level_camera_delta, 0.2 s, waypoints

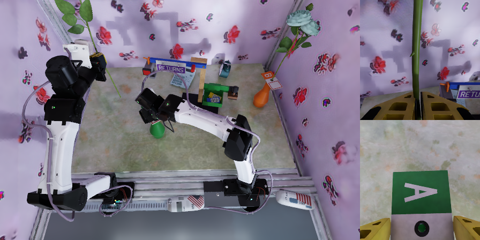R -140 732 479, -35 78 52, 84 1 54, 57. L -287 463 534, 19 10 98, 98 0 -19, 4. Camera 942, -2 86 51, 100 2 0

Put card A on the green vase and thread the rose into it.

R504502497499500498488 L499501500499499500496
